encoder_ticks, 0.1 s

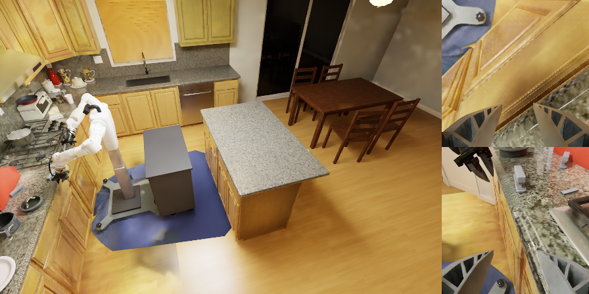R joints 12 -30 -35 -119 73 4 15, 376 34 60, 21 84 -50, 97 -24 0, 47. L joints 62 13 -41 -114 123 -41 22, 381 403 -8, 40 -4 -92, 59 78 22, 31. Camera -608 2021 1444, -22 -74 -64, -96 28 0
2184,1711,1651,697,2881,2095,2222,47,2751,2193,1577,749,3445,1585,2297,31

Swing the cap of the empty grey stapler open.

2184,1711,1651,697,2881,2095,2222,49,2776,2167,1454,759,3604,1530,2482,35
